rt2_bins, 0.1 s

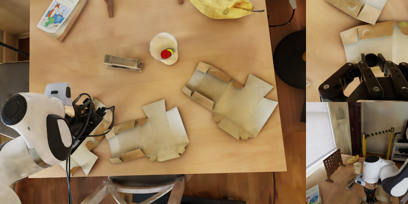R 504 224 51, 1 1 -100, -75 67 0, 30. Camera 459 -200 848, 12 24 -96, 2 -97 -24

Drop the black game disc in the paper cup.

0 135 120 132 128 128 121 254
